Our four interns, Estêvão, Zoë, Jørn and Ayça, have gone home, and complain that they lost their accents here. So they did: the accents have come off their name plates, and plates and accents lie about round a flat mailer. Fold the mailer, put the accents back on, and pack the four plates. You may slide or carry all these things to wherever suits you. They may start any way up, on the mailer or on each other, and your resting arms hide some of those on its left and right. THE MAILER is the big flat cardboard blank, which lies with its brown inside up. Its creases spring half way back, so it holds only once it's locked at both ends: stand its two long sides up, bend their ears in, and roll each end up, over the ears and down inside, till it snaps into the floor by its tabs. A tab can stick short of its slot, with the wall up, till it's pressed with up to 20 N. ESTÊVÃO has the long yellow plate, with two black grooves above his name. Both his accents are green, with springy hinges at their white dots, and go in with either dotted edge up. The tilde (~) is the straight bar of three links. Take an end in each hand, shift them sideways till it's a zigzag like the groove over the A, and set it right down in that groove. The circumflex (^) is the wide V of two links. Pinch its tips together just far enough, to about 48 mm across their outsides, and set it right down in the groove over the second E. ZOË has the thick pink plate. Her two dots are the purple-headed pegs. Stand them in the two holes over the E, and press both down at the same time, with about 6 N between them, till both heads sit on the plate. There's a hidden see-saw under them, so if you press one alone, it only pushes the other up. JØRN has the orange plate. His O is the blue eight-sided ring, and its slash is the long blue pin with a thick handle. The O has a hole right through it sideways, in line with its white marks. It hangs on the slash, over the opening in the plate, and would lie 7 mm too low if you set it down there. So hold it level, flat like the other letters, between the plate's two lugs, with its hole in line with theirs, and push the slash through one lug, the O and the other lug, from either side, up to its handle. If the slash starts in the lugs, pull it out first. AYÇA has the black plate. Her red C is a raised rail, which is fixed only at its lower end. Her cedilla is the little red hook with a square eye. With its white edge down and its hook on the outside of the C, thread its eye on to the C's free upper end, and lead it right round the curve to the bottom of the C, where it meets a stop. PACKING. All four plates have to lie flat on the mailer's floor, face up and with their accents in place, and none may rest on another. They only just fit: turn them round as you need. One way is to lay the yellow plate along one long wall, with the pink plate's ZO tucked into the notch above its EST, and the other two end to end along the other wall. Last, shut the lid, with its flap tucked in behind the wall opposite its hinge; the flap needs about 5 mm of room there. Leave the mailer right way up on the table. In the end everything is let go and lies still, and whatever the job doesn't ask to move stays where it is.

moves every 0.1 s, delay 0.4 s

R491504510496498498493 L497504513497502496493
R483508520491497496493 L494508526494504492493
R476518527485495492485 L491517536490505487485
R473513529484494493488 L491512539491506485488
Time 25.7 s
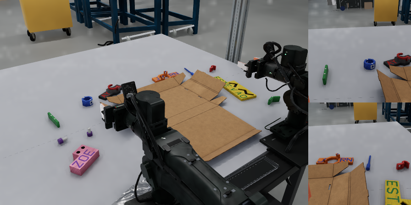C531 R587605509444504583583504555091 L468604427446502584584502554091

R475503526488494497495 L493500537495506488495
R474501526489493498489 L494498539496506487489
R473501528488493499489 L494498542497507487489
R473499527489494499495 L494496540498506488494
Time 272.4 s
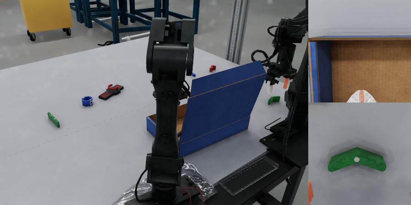C531 R626640511500600501589499546086 L506634457487597522585499552000

R496513499
R496513499
R496512498
R496510498
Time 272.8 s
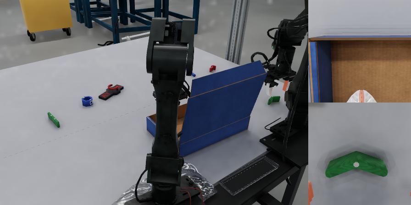C531 R626643512500600501589499545086 L506634457487597522585499552000

R496508499
R496508500
R496508499
R495509499
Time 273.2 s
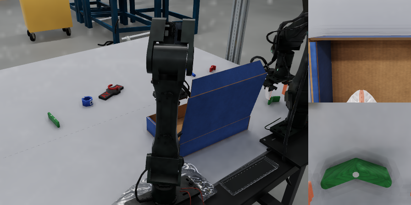C531 R626648511500600501590499545086 L506634457487597522585499552000

R496506499
R496503499
R496500500
R496500500
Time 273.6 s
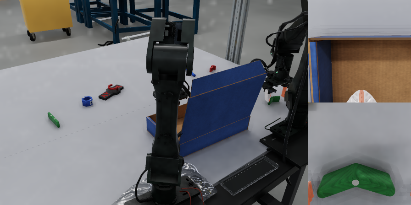C531 R626650511500600501590499544086 L506634457487597522585499552000

R496500500
R496500500
R496500500
R496500500
R497500500
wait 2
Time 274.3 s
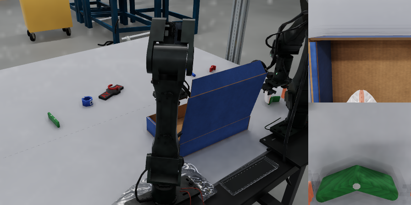C531 R625651511500600501589499545086 L506634457487597522585499552000

R499500501500500500492
R500500500500500500492
R500500500500500500484
R500500500500500500484
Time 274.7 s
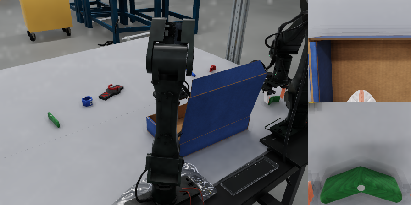C531 R625652511500600501589499546086 L506634457487597522585499552000

R500500500500500500484
R500500500500500500488
R500500501500500500492
hold
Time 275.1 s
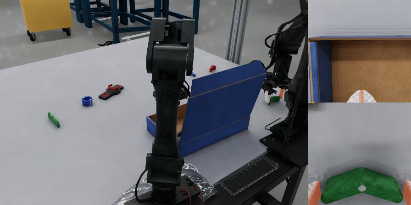C531 R624652511500600501589499546066 L506634457487597522585499552000

hold
hold
hold
hold
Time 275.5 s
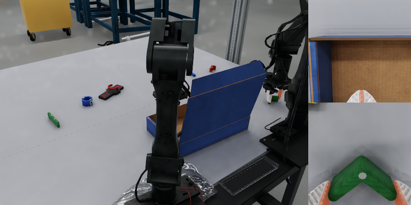C531 R624652511500600501589500546055 L506634457487597522585499552000

hold
R501500500500500500493
R501500500500500500493
hold
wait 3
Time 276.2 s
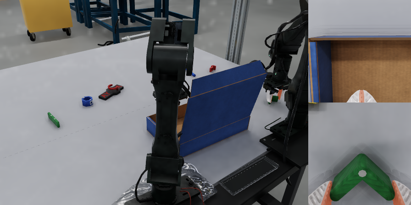C531 R624652511500600500589500546050 L506634457487597522585499552000

R501488508504500499500
R502477516507500499500
R500469517507501499500
R499464517507503499500
R493470517505510500500
R487475520504517501500
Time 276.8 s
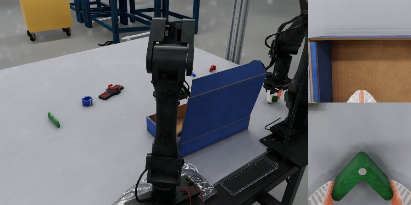C531 R624651511500600501589500546049 L506634457487597522585499552000

R483479522503523501500
R482482522502527502500
R482490520501529502500
R482495519500530502500
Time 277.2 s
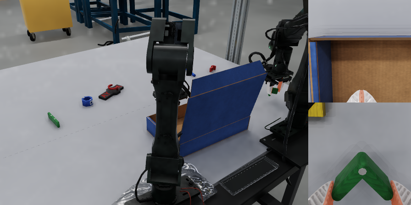C531 R623643515500600504591498542049 L506634457487597522585499552000

R481498517499531501500
R481498517499531501500
R482498518499531501500
R482499518499531501500
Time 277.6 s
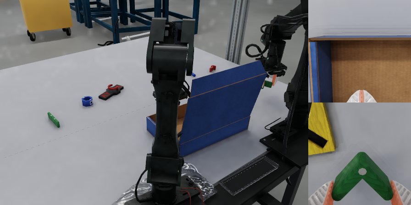C531 R617639521500600505598499520049 L506634457487597522585499552000

R482499518499531500500
R482499517499531500500
R482499518499531500500
R483500518499531500500
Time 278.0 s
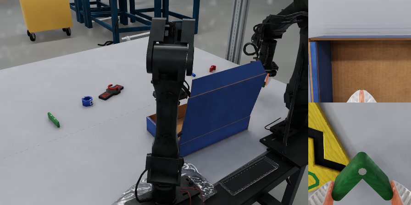C531 R610641527500600503599500489049 L506634457487597522585499552000

R482499519500531500500
R481497520500531500500
R481495521501530500500
R481495521501530500500
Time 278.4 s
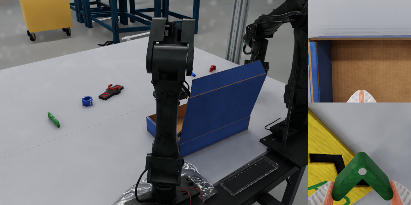C531 R605642531501600501594500465049 L506634457487597522585499552000

R481495520501530500500
R481496519501529500500
R486496514500522500500
R489496512500520500500
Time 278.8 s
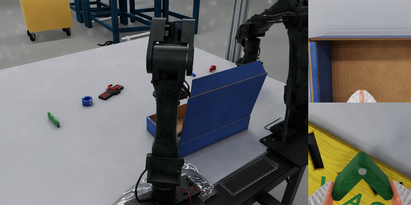C531 R599642538501600500578499437049 L506634457487597522585499552000

R490496512501517500500
R490497512501515500500
R490497509500513499500
R493497507500511499500
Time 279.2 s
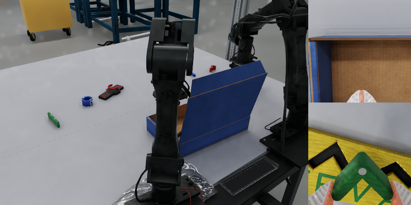C531 R594642542501600499561499421049 L506634457487597522585499552000

R493497508501510500500
R493497508501510500500
R492498509501510499500
R493498506500507499500
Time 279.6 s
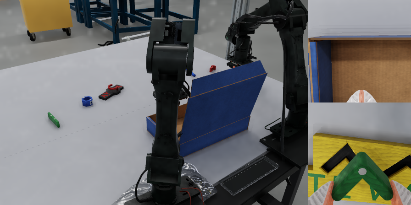C531 R591643545501600499551499414049 L506634457487597522585499552000

R496497504500505499500
R498496503
R499496503
R499497503
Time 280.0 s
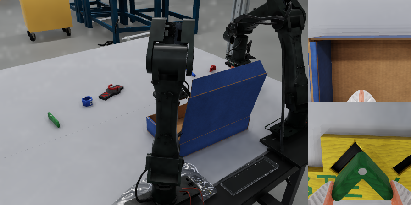C531 R589643547501600500542499409049 L506634457487597522585499552000

R499497503
R499497503
R499497503
R499497503
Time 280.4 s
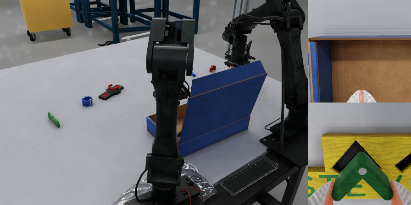C531 R589643547501600499540499408049 L506634457487597522585499552000

R499497503
R499497502
hold
hold
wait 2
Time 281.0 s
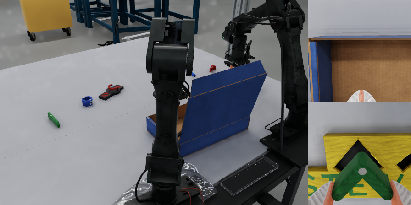C531 R589642547501600500539499408049 L506634457487597522585499552000

R500501500
R500503500
R500506500501500499500
R500510499501500498500
R500509499
R503512496500500497500
R504514495500500496500
R504514495500500496500
R505513494499500496500
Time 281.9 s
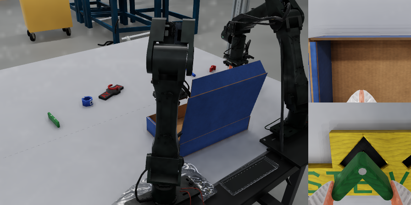C531 R587642548500600501540501408049 L506634457487597522585499552000

R505513495499500496500
R505512495500500496500
R505511495499500496500
R505508494499500497500
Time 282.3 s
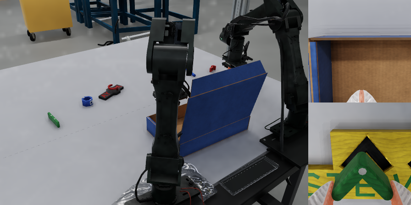C531 R587645548501600502540502408049 L506634457487597522585499552000

R506507496499500497500
R506506496
R505506496
R505506496
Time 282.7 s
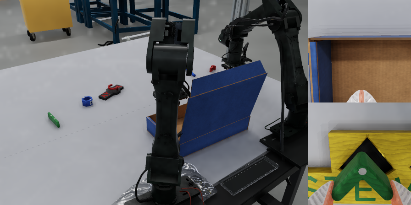C531 R586647548503600502540501408049 L506634457487597522585499552000

R505506496
R505505496
R505505496
R504505496
R504505496
R504505496
R503504497
